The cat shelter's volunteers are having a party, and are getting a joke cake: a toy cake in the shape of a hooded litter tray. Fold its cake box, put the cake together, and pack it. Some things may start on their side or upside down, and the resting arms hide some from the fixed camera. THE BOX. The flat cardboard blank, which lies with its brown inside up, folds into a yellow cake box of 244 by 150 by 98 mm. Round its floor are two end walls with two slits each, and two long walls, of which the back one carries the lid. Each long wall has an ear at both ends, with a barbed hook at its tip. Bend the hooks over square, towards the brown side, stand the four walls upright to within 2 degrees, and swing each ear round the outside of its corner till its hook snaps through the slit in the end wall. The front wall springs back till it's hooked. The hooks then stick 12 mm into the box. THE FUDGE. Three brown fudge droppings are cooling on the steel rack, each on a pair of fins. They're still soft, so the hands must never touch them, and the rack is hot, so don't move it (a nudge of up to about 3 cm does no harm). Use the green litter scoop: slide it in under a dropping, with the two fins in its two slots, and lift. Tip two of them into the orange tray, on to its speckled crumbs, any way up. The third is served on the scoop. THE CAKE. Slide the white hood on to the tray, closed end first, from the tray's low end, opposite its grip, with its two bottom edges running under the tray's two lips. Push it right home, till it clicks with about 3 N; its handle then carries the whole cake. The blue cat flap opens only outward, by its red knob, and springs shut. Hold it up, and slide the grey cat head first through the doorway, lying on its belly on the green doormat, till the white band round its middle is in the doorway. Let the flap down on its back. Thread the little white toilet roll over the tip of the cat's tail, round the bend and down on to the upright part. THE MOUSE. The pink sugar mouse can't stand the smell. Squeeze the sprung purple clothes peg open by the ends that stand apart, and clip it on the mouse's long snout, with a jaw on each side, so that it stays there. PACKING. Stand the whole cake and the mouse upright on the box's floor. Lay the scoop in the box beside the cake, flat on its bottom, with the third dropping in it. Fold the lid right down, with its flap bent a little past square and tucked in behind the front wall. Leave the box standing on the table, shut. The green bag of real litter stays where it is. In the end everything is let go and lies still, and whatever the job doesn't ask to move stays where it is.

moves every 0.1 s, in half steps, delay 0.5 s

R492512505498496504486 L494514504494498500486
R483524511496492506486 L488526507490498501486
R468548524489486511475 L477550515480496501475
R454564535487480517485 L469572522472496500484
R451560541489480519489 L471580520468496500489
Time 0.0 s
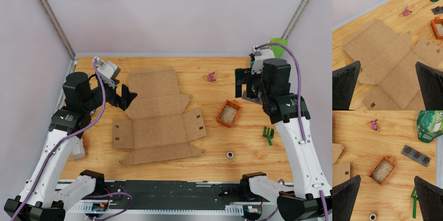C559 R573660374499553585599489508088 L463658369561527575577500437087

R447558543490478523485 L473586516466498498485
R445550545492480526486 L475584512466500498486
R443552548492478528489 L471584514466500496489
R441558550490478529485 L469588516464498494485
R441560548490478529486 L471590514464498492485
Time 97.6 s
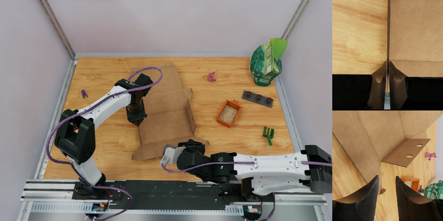C559 R520708332460555573515425565029 L466717361493599515598504520002

R501542492521488489500
R500532496518492493500
R500524498516494495500
R502520498514496495500
R504522498514496495500
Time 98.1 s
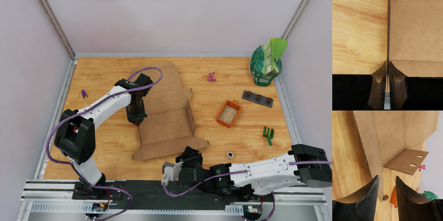C559 R518715329455550574501417556029 L466717361493599515598504520002

R508524499512496495500
R510528499512496493500
R510520501512498493500
R508514501510500495500
R510510503508500497500
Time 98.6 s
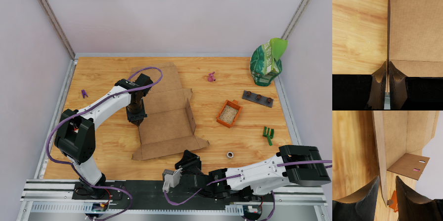C559 R517720327452547574495414551029 L466717361493599515598504520002

R512508503508502497500
R514508503508502495500
R514510503508502495500
R514510503508502495500
R514510503508502495500
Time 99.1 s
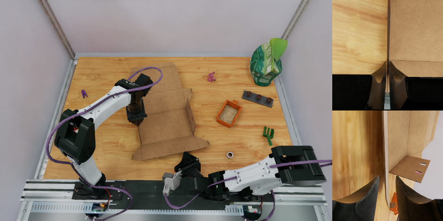C559 R516722327450546574492413549029 L466717361493599515598504520002

R514512503506502494500
R514512503507500492500
R514512503507500492500
R514512503507500492500
R514512503506502494500
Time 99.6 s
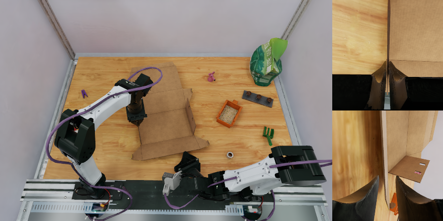C559 R516722327450545574493413549029 L466717361493599515598504520002

R514512503506502494500
R514510503506502494500
R512508503506500494500
R512508503506500494500
R512508503506500496500
R510508501504502496500
R510506501504502496500
R510506501504502496500
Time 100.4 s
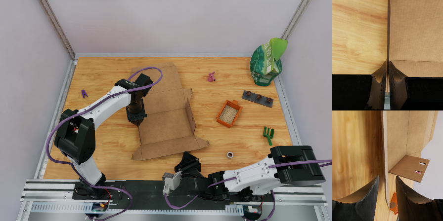C559 R517722327451545574493413548029 L466717361493599515598504520002

R510506503504502496500
R510506503
R510506503504502496500
R510506503
R510506503
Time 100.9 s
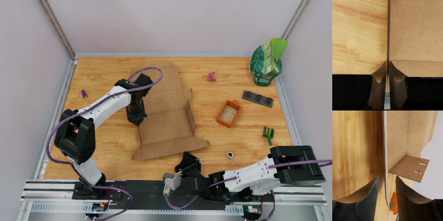C559 R517723327451545574492412548029 L466717361493599515598504520002

R508506501
R508506501
hold
hold
hold
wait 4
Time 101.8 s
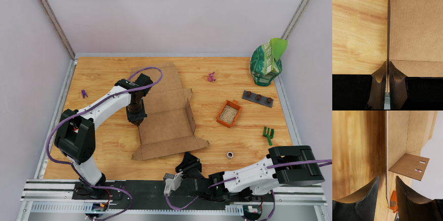C559 R518723327452545575491412546029 L466717361493599515598504520002

R498504502
R496506506498500502500
R493514516
R490518523496500502500
R488522531
R486522535494498502500
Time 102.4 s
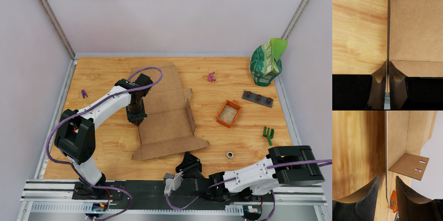C559 R518723327452544576491412546029 L466717361493599515598504520002

R482518527494496504500
R481512519494494506500
R481506509496492506500
R486504505496494506500
R488500505490494503500
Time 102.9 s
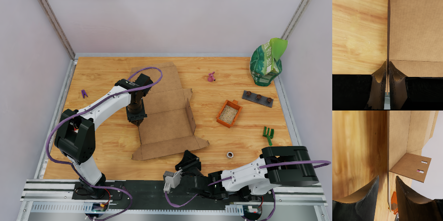C559 R518727331454545577491412546029 L466717361493599515598504520002

R490498507486494503500
R489488513474490502500
R487478515464486504500
R483472517454482503495
R477472515448478503495
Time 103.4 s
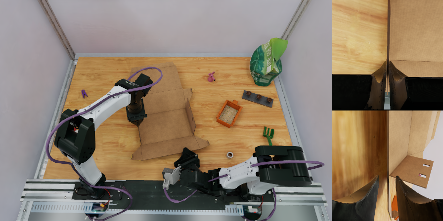C559 R517728333452544576491412546029 L466717361493599515598504520002

R479484509442474498493
R480490505440472498500
R482492501438472500495
R482488501440472504500
R482486501439472506495
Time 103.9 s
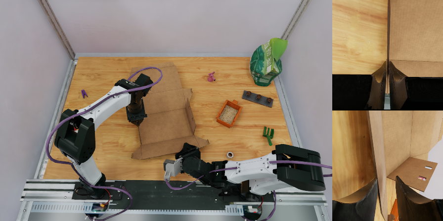C559 R517724338450552569495419558027 L466717361493599515598504520002

R482488501437474508500
R480488501437476508500
R482488501437478510500
R482486497441480512495
R482484495445482514495
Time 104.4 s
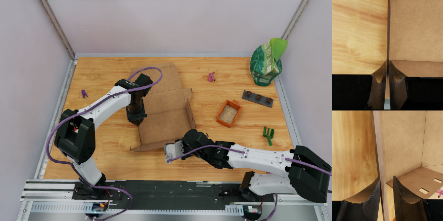C559 R516721344445570546490440580020 L466717361493599515598504520002

R485484489453484515500
R485482491457486515500
R486480493459486515500
R486478495461488516500
R486478495465490516500
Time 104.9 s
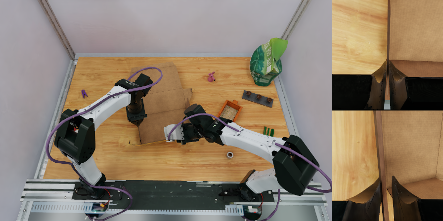C559 R514721349441579516486471595014 L466717361493599516598504520002

R489478491469492516500
R491478487475494514500
R491478487481494513500
R491476489485494511500
R493476490487496511500
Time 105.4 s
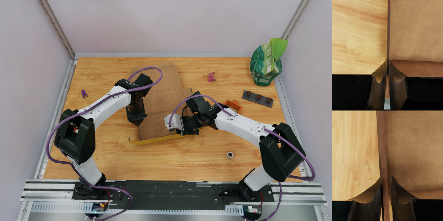C559 R513721351439579498484490598014 L466717361493599516598504520002

R493476490487496511500
R491476491489496511500
R491476491489496511500
R491476491489496511500
R491476491489496511500
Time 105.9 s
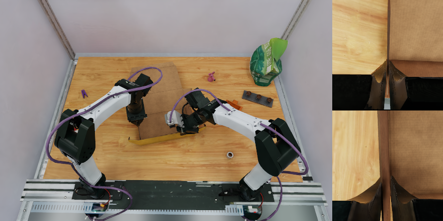C559 R513721351438578493483496598013 L466717361493599516598504520002

R491476491489496511500
R493478491489496511500
R493486491491496509500
R495492490493498508500
R495496490496498506500
R495498492496498504500
R497498492
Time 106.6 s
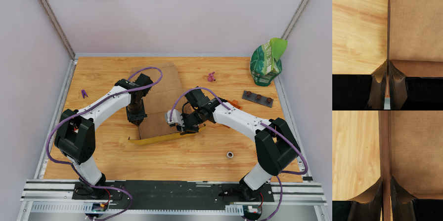C559 R513719351436577491483497598013 L466717361493599516598504520002

R497498492
R495498492
R497498492
R497498492
R497498492
R497498492
R497498492
R496498494
R498498496
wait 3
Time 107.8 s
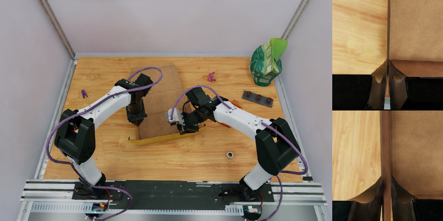C559 R512718350435575489482499598013 L466717361493599516598504520002

hold
R500500498500500500486
R500500500500500500486
R500500502500500500492
R504504494
